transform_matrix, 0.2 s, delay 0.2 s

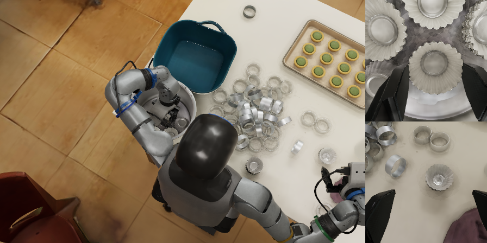R 220 -343 119, 67 41 -62, 47 -88 -7, 82. L 149 209 31, -26 4 -97, 10 99 1, 50. Camera -187 -41 1183, 29 15 -94, 47 -88 0
right matrix: 0.572 0.472 0.671 0.220 0.246 -0.879 0.409 -0.343 0.783 -0.068 -0.619 0.119; gripper: 0.082
left matrix: -0.960 0.101 -0.260 0.149 0.095 0.995 0.036 0.209 0.262 0.010 -0.965 0.031; gripper: 0.050

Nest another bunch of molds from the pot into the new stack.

right matrix: 0.572 0.472 0.671 0.220 0.247 -0.879 0.409 -0.343 0.783 -0.068 -0.619 0.119
left matrix: -0.969 0.111 -0.220 0.170 0.117 0.993 -0.015 0.189 0.217 -0.040 -0.975 0.109; gripper: 0.009
